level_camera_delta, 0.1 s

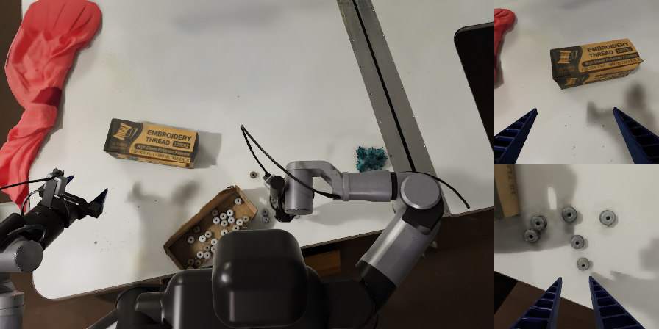R 149 1150 198, 1 100 0, 73 -1 69, 37. L -431 999 248, 27 60 75, 94 1 -35, 103. Camera 1221, 1 96 29, 100 -1 0

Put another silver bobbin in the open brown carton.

R507509499500501500501
